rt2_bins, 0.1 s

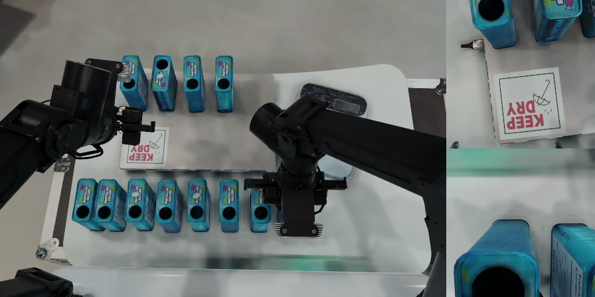R 191 -88 83, -27 0 -96, 0 100 0, 35. L 312 224 180, 46 -4 -89, -10 -100 -1, 51. Camera 0 1 872, 36 5 -93, 3 -100 -4

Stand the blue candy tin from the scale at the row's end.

0 128 128 128 128 128 128 181 128 128 128 128 128 128 108
